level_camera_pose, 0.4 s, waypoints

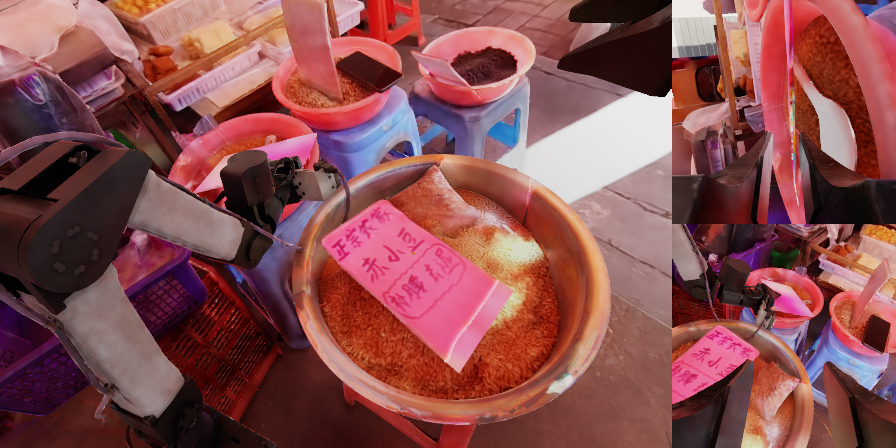R 181 201 333, -92 -3 39, 39 -19 90, 56. L -231 476 523, 5 29 96, 8 95 -29, 21. Camera 1057, -16 78 60, 98 20 0
R545550333408497539539481590056 L442619381505529596508595471021

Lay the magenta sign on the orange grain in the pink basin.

R545550333408497539539481590057 L441615366506530595508595470022
